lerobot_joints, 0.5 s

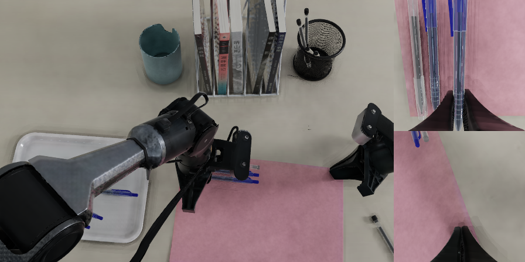R joints -18 119 -54 49 61 -110, 291 -242 15, -4 69 -72, 80 -41 -43, 0. L joints -46 118 -78 -3 51 54, 275 14 33, 1 -4 -100, -99 13 -1, 8. Camera 3 -4 853, 40 2 -92, 1 -100 -2
{"right_j1.pos": -18.3, "right_j2.pos": 119.1, "right_j3.pos": -53.9, "right_j4.pos": 49.5, "right_j5.pos": 61.3, "right_j6.pos": -110.0, "right_grip.pos": 0, "left_j1.pos": -46.0, "left_j2.pos": 118.0, "left_j3.pos": -77.6, "left_j4.pos": -2.6, "left_j5.pos": 51.2, "left_j6.pos": 54.5, "left_grip.pos": 8}

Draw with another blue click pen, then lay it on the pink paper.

{"right_j1.pos": -18.0, "right_j2.pos": 119.6, "right_j3.pos": -53.8, "right_j4.pos": 48.7, "right_j5.pos": 60.7, "right_j6.pos": -109.6, "right_grip.pos": 0, "left_j1.pos": -46.1, "left_j2.pos": 119.9, "left_j3.pos": -76.6, "left_j4.pos": -3.0, "left_j5.pos": 49.0, "left_j6.pos": 55.1, "left_grip.pos": 20}
